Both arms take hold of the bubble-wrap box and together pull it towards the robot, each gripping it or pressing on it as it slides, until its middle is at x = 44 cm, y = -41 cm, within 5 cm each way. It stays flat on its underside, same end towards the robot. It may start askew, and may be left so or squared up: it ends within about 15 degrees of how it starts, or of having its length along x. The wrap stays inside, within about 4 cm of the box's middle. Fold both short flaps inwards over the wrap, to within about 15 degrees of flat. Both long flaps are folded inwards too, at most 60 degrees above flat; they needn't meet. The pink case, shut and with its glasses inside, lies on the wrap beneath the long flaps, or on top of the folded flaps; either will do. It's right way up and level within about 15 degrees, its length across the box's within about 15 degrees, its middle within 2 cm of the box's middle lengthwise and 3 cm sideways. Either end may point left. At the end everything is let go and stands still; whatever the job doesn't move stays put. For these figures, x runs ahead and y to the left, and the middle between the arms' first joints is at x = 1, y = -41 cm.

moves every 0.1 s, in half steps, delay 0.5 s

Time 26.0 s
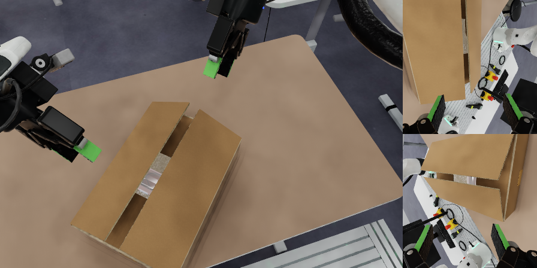C561 R508623348466571438535570562084e590575289 L454623304561574472567433469085e414562204

hold
hold
hold
hold
hold
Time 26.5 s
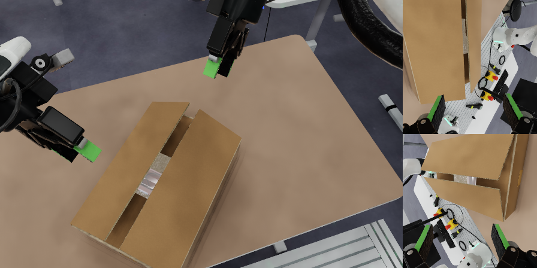C561 R508623348466571438535571562084e590575289 L454623304561574472567433469085e414562204

done
